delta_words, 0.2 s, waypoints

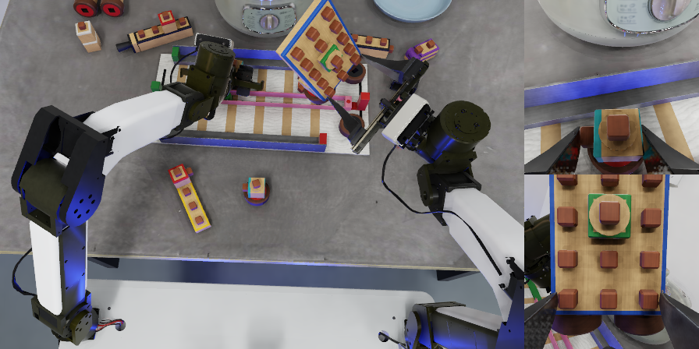R 132 559 368, -74 1 67, 61 -39 68, 77. L -71 747 519, 19 65 74, 97 -1 -24, 43. Camera 795, -1 94 35, 100 1 0

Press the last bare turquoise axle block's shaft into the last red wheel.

R tipaway 0 close 41 L right 1 up 1 near 4 tipaway 0 close 43
